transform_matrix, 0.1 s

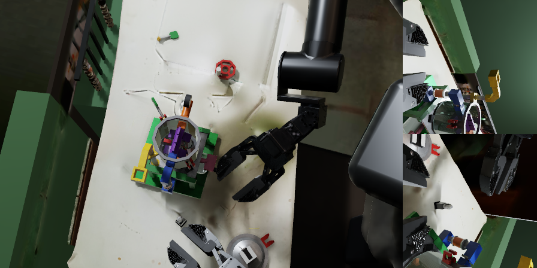R 287 17 149, 52 64 -56, 80 -60 5, 44. L 358 158 186, 84 -42 -35, -47 -88 -5, 25. Camera 304 198 1105, 8 -29 -96, -97 -26 0
right matrix: 0.306 0.796 0.523 0.287 0.471 -0.604 0.643 0.017 0.827 0.049 -0.560 0.149; gripper: 0.044
left matrix: 0.284 -0.465 0.838 0.358 -0.208 -0.883 -0.420 0.158 0.936 -0.055 -0.348 0.186; gripper: 0.025

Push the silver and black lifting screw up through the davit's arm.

right matrix: 0.344 0.733 0.586 0.305 0.418 -0.679 0.603 0.039 0.841 0.038 -0.540 0.126
left matrix: 0.285 -0.465 0.838 0.358 -0.208 -0.883 -0.420 0.158 0.936 -0.055 -0.348 0.186; gripper: 0.024
